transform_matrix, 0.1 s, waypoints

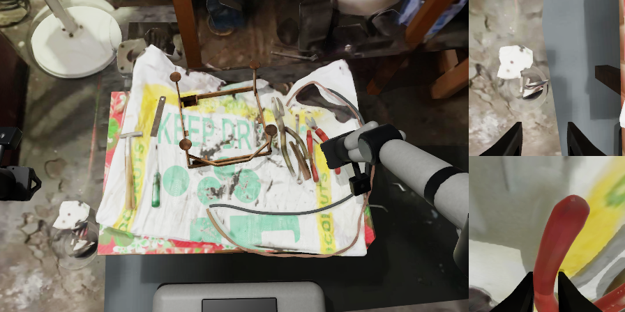R 504 -245 41, 34 5 -94, -34 94 -7, 16. L 400 454 132, 27 -1 -96, -6 -100 0, 30. Camera 183 13 833, 37 -1 -93, -2 -100 0
right matrix: -0.877 -0.339 0.341 0.504 -0.344 0.938 0.049 -0.245 -0.337 -0.074 -0.939 0.041; gripper: 0.016
left matrix: 0.962 -0.062 0.266 0.400 -0.060 -0.998 -0.015 0.454 0.266 -0.002 -0.964 0.132; gripper: 0.030

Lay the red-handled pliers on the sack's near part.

right matrix: -0.875 -0.343 0.341 0.501 -0.349 0.936 0.047 -0.252 -0.335 -0.078 -0.939 0.054; gripper: 0.000
left matrix: 0.961 -0.070 0.269 0.399 -0.067 -0.998 -0.021 0.454 0.270 0.003 -0.963 0.132
